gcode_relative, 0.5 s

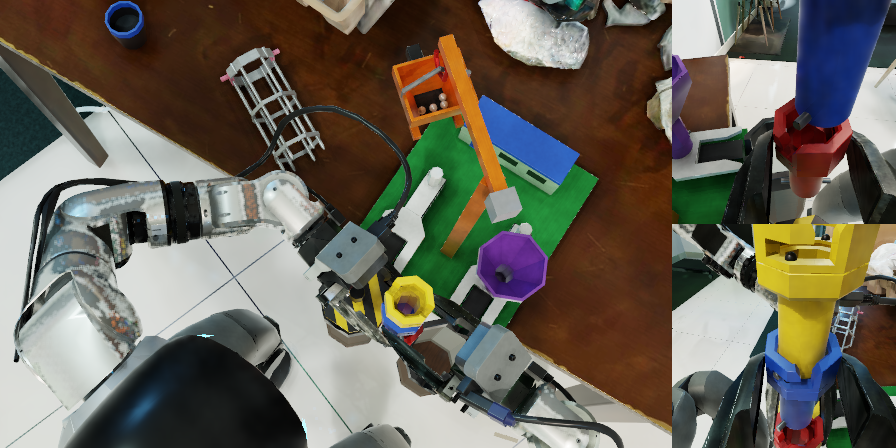R 203 -41 198, -4 99 -10, 100 4 -1, 40. L 205 -38 107, -6 -98 -18, -100 5 2, 40. Camera 82 -61 987, 18 16 -97, 66 -75 0

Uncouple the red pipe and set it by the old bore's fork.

T1 G91 G1 X0.7 Y0.5 Z-0.1 A0.0 B0.0 C0.0 S0.0
T2 G91 G1 X2.2 Y0.9 Z1.6 A-0.1 B-0.2 C0.9 S0.0
